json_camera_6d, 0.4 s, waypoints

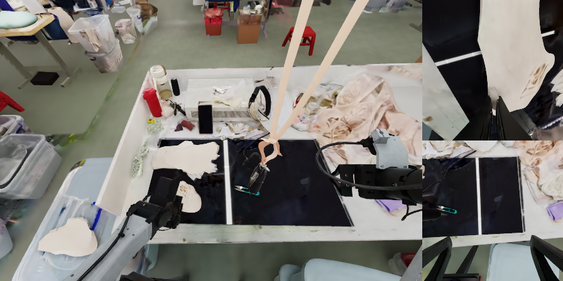R 352 92 413, 7 12 99, 100 1 -7, 98. L -128 261 645, 11 31 94, 16 -94 29, 9. Camera 716, -3 -60 -80
{"right": {"position": [0.352, 0.092, 0.413], "rotation": [0.014, -0.993, 0.118, 0.997, 0.005, -0.072], "gripper": 0.098}, "left": {"position": [-0.128, 0.261, 0.645], "rotation": [-0.981, -0.123, 0.153, 0.163, -0.942, 0.292], "gripper": 0.009}}

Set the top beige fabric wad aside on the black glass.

{"right": {"position": [0.352, 0.092, 0.413], "rotation": [0.014, -0.993, 0.118, 0.997, 0.005, -0.072], "gripper": 0.098}, "left": {"position": [-0.130, 0.267, 0.648], "rotation": [-0.982, -0.130, 0.137, 0.161, -0.953, 0.256], "gripper": 0.000}}
